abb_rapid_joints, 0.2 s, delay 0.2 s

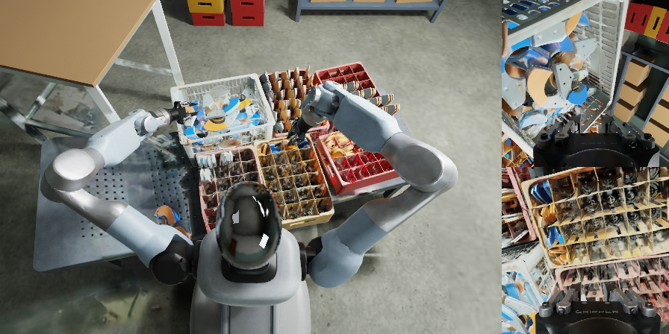R joints 91 56 -119 97 -108 20 59, 475 -142 390, 8 31 -95, -100 0 -9, 31. L joints 100 42 -48 -91 128 17 -11, 659 241 357, 67 -52 -53, 67 11 74, 29. Camera -145 -10 1373, 46 1 -89, 2 -100 -1
T_ROB_R: MoveAbsJ [91.0,55.6,-119.1,96.9,-108.3,20.4,59.0], vmax, fine, tool0;
T_ROB_R: g_MoveTo 31.3;
T_ROB_L: MoveAbsJ [100.3,41.6,-48.0,-90.8,127.5,17.2,-11.0], vmax, fine, tool0;
T_ROB_L: g_MoveTo 29.2;

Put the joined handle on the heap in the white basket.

Stop;
